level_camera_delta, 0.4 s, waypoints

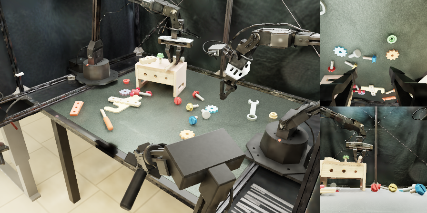R 218 438 854, -31 93 20, -49 3 -87, 57. L 59 460 1196, 1 100 -1, -90 2 43, 15. Camera 604, 0 50 87, 100 1 0

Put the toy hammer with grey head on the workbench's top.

R500500500500500500501 L499501500500500500514
